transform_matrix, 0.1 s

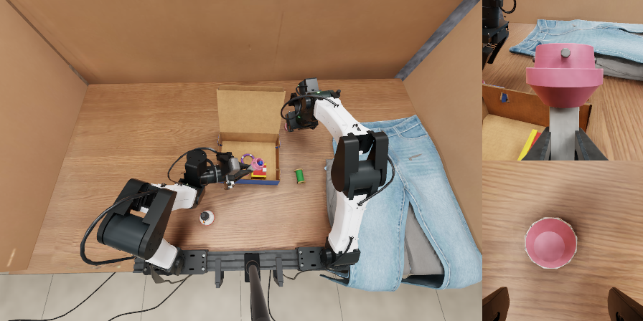R 485 -193 58, 24 7 -97, 15 -99 -3, 59. L 281 0 134, 17 -97 -18, -98 -18 0, 16. Camera 43 25 826, 36 0 -93, -3 -100 -1
right matrix: 0.960 0.150 0.237 0.485 0.137 -0.988 0.070 -0.193 0.244 -0.034 -0.969 0.058; gripper: 0.059
left matrix: 0.036 -0.984 0.172 0.281 -0.179 -0.176 -0.968 0.000 0.983 0.004 -0.183 0.134; gripper: 0.016

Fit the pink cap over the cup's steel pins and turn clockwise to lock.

right matrix: 0.959 0.106 0.263 0.500 0.101 -0.994 0.032 -0.191 0.265 -0.004 -0.964 0.054; gripper: 0.060
left matrix: 0.035 -0.985 0.170 0.281 -0.178 -0.174 -0.968 0.000 0.983 0.003 -0.182 0.134; gripper: 0.000
